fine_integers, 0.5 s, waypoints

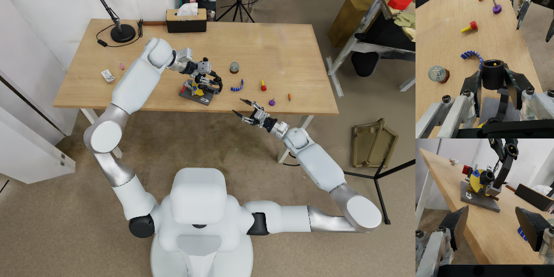R 485 -163 59, 60 80 1, 73 -55 42, 59. L 563 -67 136, 17 -75 -64, -93 10 -35, 27. Camera -131 -18 877, 48 -1 -88, 0 -100 1
48550,-16314,5916,-15538,-12581,-19495,5933,56262,-6690,13611,15657,-20343,10831,2716

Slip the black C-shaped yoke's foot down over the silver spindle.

48550,-16313,5913,-15529,-12573,-19500,5966,56311,-6476,13261,15617,-20367,10764,1494
